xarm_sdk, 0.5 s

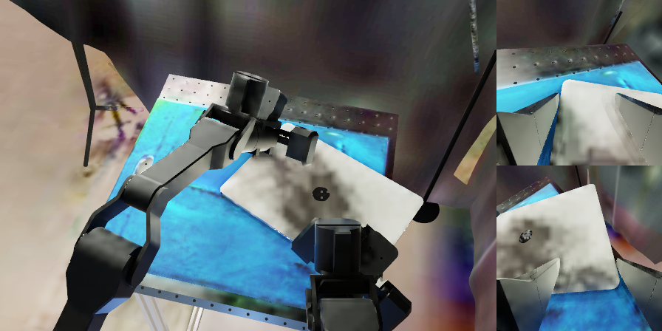R 535 104 30, 73 14 -67, -5 -96 -26, 70. L 683 346 30, 79 -11 -61, 5 -97 23, 71. Camera 146 2 762, 47 39 -79, 63 -78 -1
right.set_servo_cartesian([534.8, 103.6, 30.3, -158.4, -44.1, -18.4])
right.set_gripper_position(693)
left.set_servo_cartesian([682.8, 346.2, 30.1, 159.2, -49.6, 18.9])
left.set_gripper_position(698)

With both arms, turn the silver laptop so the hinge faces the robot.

right.set_servo_cartesian([482.4, 103.8, 43.0, -141.3, -28.9, -37.9])
right.set_gripper_position(681)
left.set_servo_cartesian([694.6, 295.3, 33.4, 157.6, -52.3, 14.3])
left.set_gripper_position(675)
